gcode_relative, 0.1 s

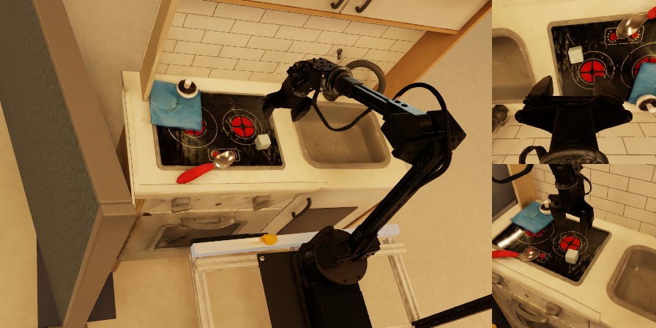R 309 33 179, 10 -5 -99, 7 100 -5, 56. Camera -213 495 916, 44 -40 -80, -17 -92 36

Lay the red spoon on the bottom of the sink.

G91 G1 X-5.1 Y10.3 Z-3.4 A0.4 B0.1 C-3.6 S56.0
